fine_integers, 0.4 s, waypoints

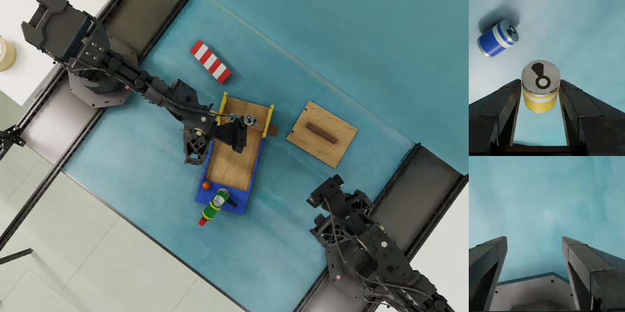R 48 -268 169, 5 20 -98, 97 -24 0, 40. L -11 126 107, -22 13 -97, -84 -54 12, 24. Camera -27 -23 1068, 5 3 -100, 59 -81 0
4802,-26787,16855,-23598,-18567,-2481,3972,-1145,12596,10700,-27160,15100,3987,2382

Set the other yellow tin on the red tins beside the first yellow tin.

4787,-26790,16870,-23580,-18580,-2490,4002,4163,11895,14969,-31025,17176,-3337,0
